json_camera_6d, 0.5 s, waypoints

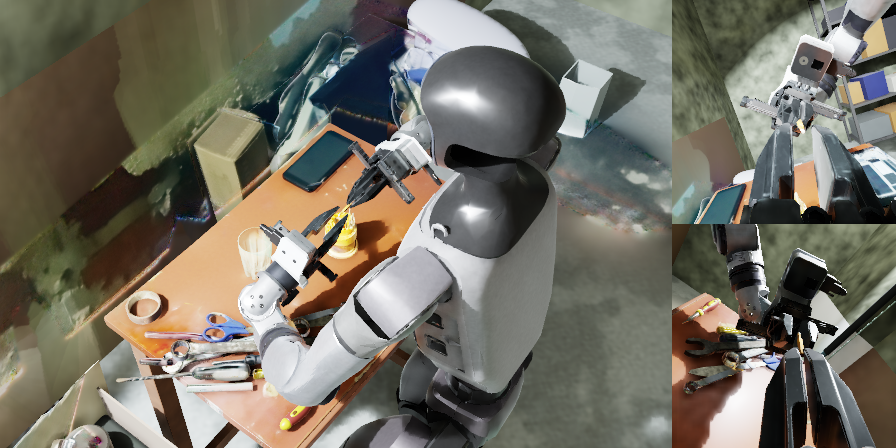R 26 -34 1213, -60 61 -51, -62 -76 -17, 2. L 3 -11 1198, 67 -72 19, 74 66 -13, 12. Camera 1049, -1 -66 -75
{"right": {"position": [0.026, -0.034, 1.213], "rotation": [0.495, -0.219, -0.841, -0.625, -0.763, -0.169], "gripper": 0.002}, "left": {"position": [0.003, -0.011, 1.198], "rotation": [0.032, -0.232, -0.972, 0.741, 0.658, -0.133], "gripper": 0.012}}

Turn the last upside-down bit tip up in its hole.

{"right": {"position": [0.026, -0.034, 1.213], "rotation": [0.493, -0.219, -0.842, -0.623, -0.764, -0.167], "gripper": 0.000}, "left": {"position": [0.003, -0.011, 1.199], "rotation": [0.031, -0.234, -0.972, 0.740, 0.659, -0.135], "gripper": 0.000}}
